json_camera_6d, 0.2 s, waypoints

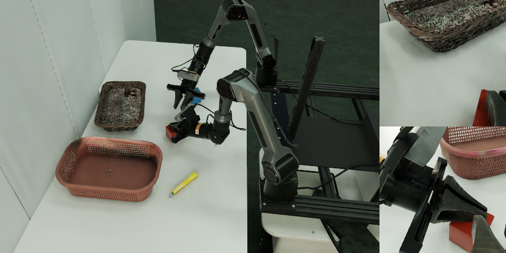R -42 -81 1324, -38 86 -34, -91 -28 30, 22. L -69 -1 1322, -78 -11 62, 57 -55 61, 3. Camera 968, 1 -73 -69
{"right": {"position": [-0.042, -0.081, 1.324], "rotation": [-0.164, -0.423, -0.891, -0.912, -0.279, 0.300], "gripper": 0.022}, "left": {"position": [-0.069, -0.001, 1.322], "rotation": [-0.278, -0.825, -0.492, 0.567, -0.554, 0.610], "gripper": 0.003}}

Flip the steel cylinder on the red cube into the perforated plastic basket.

{"right": {"position": [-0.035, -0.091, 1.330], "rotation": [-0.221, -0.339, -0.914, -0.858, -0.377, 0.348], "gripper": 0.022}, "left": {"position": [-0.077, -0.020, 1.293], "rotation": [-0.151, -0.886, -0.439, 0.620, -0.431, 0.656], "gripper": 0.000}}
